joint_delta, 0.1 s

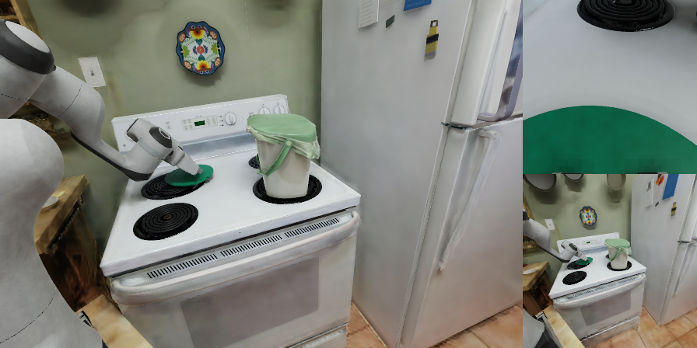R joints 72 62 -43 -100 -8 165 129, 614 355 40, 59 -26 -76, -41 -91 0, 29. Camera 33 -436 438, 70 57 -43, 59 -80 -9

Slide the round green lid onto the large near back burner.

R551491488451504505534502
